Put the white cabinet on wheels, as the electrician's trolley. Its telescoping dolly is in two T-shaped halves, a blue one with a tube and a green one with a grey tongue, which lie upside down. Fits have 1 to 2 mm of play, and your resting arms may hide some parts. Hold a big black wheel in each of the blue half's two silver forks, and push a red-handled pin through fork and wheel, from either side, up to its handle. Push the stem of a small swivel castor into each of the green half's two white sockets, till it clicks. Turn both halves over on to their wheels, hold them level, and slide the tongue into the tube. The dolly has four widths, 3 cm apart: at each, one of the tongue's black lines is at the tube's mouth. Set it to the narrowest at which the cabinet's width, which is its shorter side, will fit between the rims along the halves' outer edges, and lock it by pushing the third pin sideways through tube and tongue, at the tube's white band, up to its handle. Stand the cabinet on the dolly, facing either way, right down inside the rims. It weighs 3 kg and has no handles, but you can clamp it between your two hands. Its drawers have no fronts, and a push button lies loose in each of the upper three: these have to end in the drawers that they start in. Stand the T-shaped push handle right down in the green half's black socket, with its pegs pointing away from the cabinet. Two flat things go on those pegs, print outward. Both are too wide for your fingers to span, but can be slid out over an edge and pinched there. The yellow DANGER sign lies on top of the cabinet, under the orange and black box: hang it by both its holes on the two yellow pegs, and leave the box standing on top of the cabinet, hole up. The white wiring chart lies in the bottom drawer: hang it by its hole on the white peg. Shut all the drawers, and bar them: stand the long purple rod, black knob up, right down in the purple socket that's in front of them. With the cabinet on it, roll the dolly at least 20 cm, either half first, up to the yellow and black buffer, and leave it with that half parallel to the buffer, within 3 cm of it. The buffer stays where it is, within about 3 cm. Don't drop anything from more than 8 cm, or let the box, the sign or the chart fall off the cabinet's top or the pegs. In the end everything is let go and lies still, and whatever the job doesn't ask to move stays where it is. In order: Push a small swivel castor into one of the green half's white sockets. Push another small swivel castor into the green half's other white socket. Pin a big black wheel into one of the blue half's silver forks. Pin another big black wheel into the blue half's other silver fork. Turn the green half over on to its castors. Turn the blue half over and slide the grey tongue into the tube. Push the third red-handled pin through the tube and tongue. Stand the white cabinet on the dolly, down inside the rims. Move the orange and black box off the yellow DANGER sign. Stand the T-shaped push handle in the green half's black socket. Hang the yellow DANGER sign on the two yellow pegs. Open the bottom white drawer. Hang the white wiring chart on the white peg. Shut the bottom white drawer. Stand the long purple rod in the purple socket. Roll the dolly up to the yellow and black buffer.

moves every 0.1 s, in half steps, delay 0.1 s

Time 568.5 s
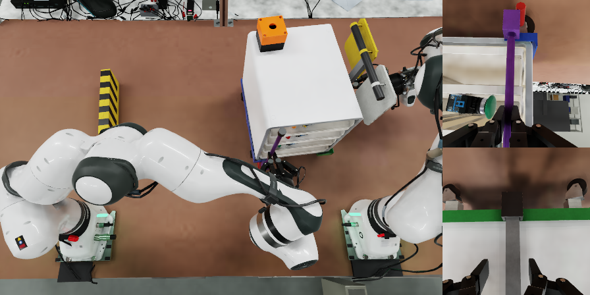C569 R617716384407534488512500401055e630610327 L543708324490539591401502488012e446636295

L500516500
L500518502
L502518502
L502516502
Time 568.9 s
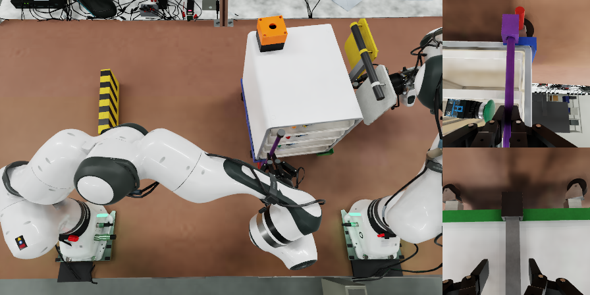C569 R617716384407534488512500401055e630610327 L543710324490540591401502488012e446637295

L502522500
L502526500
L502526500
L504526500
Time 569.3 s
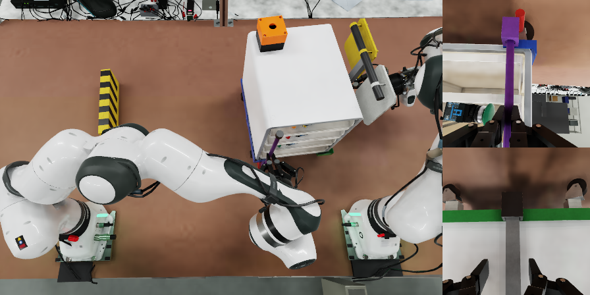C569 R617716384407534488512500401055e630610327 L542712324490540591401503488012e446638295

L504524500
L504520500
L504518500
L504518500
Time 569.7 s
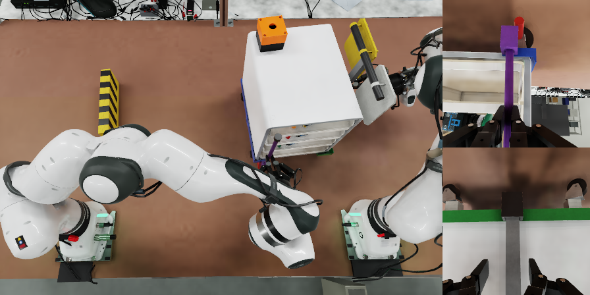C569 R617716384407534488512500401055e630610327 L542716324490540591401502488012e447639296

L504518500
L500500500500500500490
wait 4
R474510492 L500500500500500500523
R446520486 L500500500500500500523
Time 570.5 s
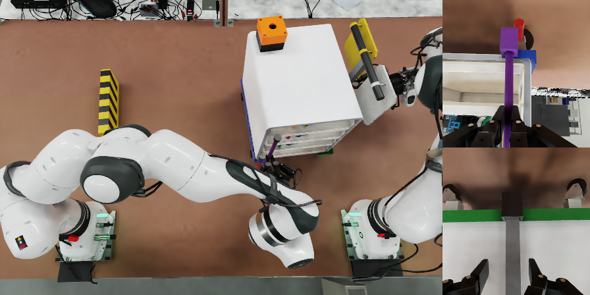C569 R617716384407534488512500401055e630610327 L542716324490540591401502488012e447639296

R442522485 L500500500500500500523
R440520489 L500500500500500500513
R446516496
R464510502 L500492484
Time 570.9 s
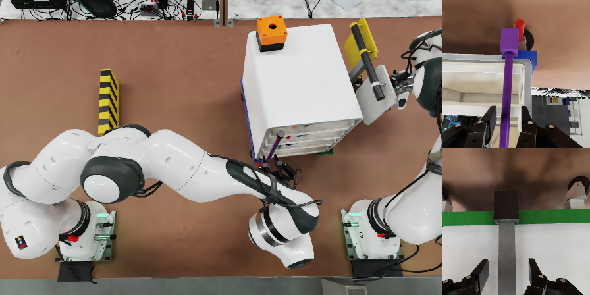C569 R609720381407534487514499401055e628609326 L542716324490541591401502488035e447639296

R480504504 L502484468
R492500506 L502478454
R498500508502506502500 L502474448
R498500508502506502500 L500470452
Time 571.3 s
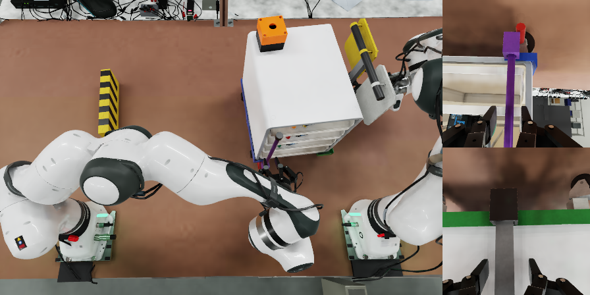C569 R606721380407534486514499401055e627609325 L543716321492541591401503490035e447639295

R498500508 L496474468
R500500506 L494478476500494502505
R500500504 L492482480500494502505
L490482480500492504505
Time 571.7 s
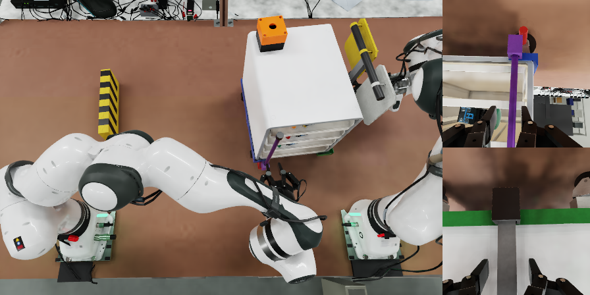C569 R605721381407534488512499401055e627609325 L545714316493540591400504491037e448639292

L490482478500492504500
L492480474500494504500
L492482474498494504500
L492486480498494504500
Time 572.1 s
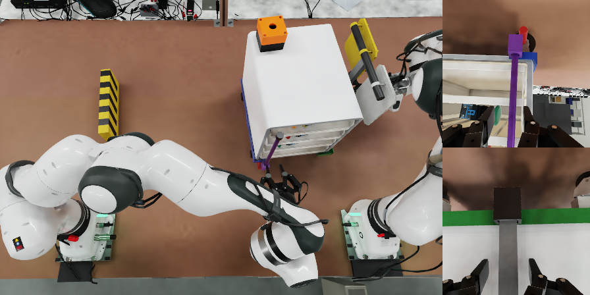C569 R606720381406534489511499401055e627609325 L545712314493540591401504490040e448639291

R500502500502498500460 L490488486498494504500
R500502500502498500460 L490490492498494504500
R502502500502498500460 L488490494498494504500
R502502500502498500464 L490490494500494504500
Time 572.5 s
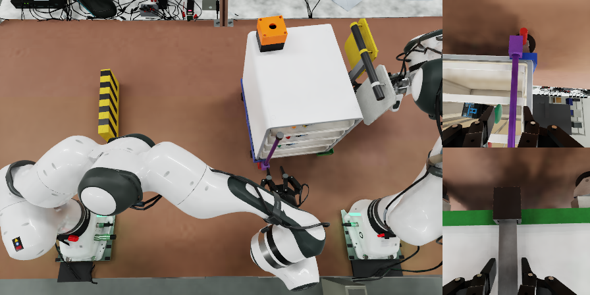C569 R605720381407534489512500401031e627609325 L545712312493540591401504490040e448639290

R502502500500498500475 L490490494500494504500
R502502500500498500475 L492492494500496504500
R502502500500498500475 L496494494
L498498496
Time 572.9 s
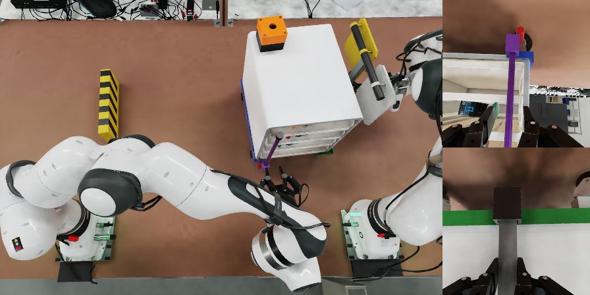C569 R605720381407534489512500401025e627609325 L544711312490540591401504488040e449639289

hold
hold
hold
hold
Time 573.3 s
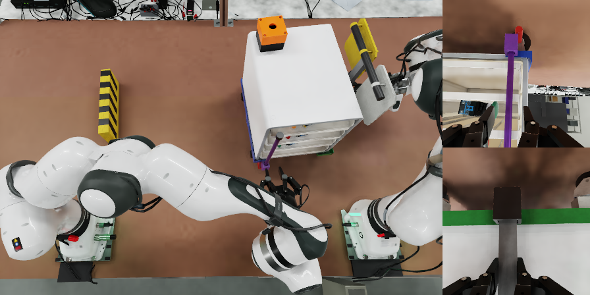C569 R605720381407534489512500401025e627609325 L544710311490540591401502488040e449639289

hold
hold
hold
hold
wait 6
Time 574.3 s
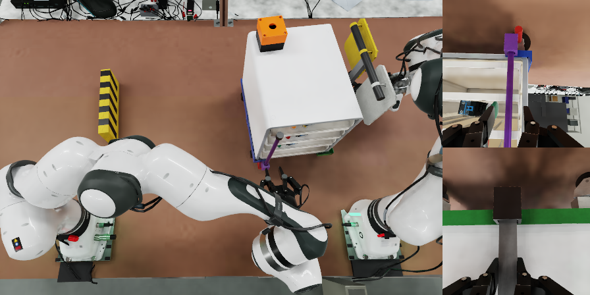C569 R605720381406533488512500401025e627609325 L544710311490540591401502488040e449639289

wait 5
L492474490
L482448480
L472422470
L464402466
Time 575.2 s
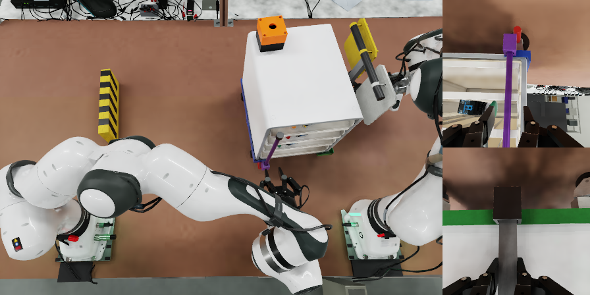C569 R605720381406533488513500401025e627609325 L543709310489540591401502487040e448638288

L458362482
L452332500
L448312526
L446304542
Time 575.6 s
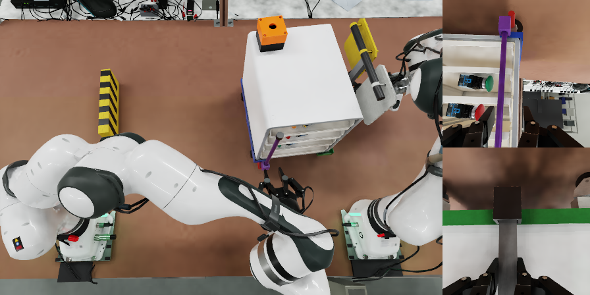C569 R605720381406533488513500401025e627609325 L539691306488542590401502486040e444630288

L444306551e398382499
L441314555e396390491
L439320555504502494500
L439324555502500488500
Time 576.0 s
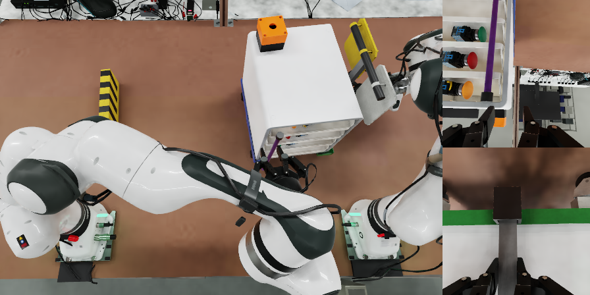C569 R605720381406533488513500401025e627609325 L533662313487543590401502485040e432616288

L437328557498494474500
L433330557494488464500
L429334559492482454500
L425334559490476448500
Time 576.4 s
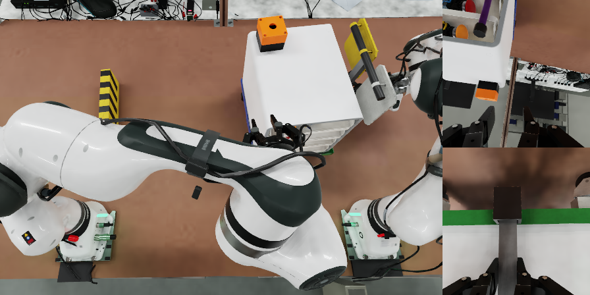C569 R605720381406533488513500401025e627609325 L525637322488547587403514479040e418605287

L419338559489468440500
L413342557485462434500
L409354555483456430505
L408364553483450428505
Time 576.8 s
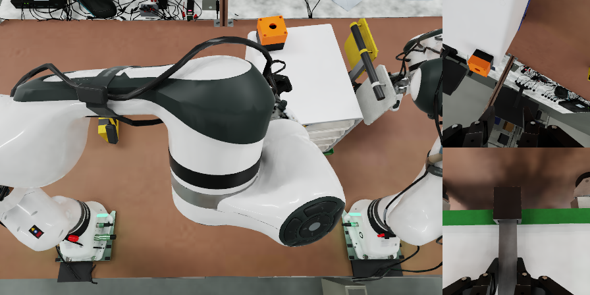C569 R605720381406533488513500401025e627609325 L513613331489558580416537461040e406597283

L404380549483446430505
L404392547483444432500
L400406545483440434500
L396414545483438436500
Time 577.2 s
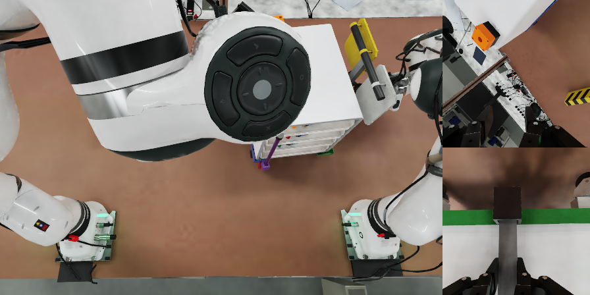C569 R605720381406533488513500401025e627609325 L498595339491571570446556436045e398595279

R492500492500504498490 L388428539483434440500
R482500484500506498490 L380440533481432444500
R466500470500512498490 L374454527480428450500
R450500456500518498490 L370462525478426452500e468494480
